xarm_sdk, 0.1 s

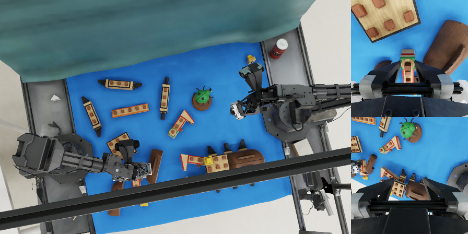R 23 -224 273, 6 33 -94, 23 -92 -31, 66. L -106 208 50, 4 1 -100, -3 -100 -2, 30. Camera -193 47 1399, 20 -3 -98, -18 -98 0
right.set_servo_cartesian([23.4, -224.2, 273.4, -161.7, -7.5, 11.6])
right.set_gripper_position(828)
left.set_servo_cartesian([-106.3, 208.4, 49.6, -179.1, -2.0, -1.5])
left.set_gripper_position(381)

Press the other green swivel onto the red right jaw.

right.set_servo_cartesian([24.0, -222.9, 264.8, -163.6, -6.7, 11.9])
right.set_gripper_position(836)
left.set_servo_cartesian([-104.6, 215.7, 35.0, -177.2, -2.4, -1.0])
left.set_gripper_position(0)
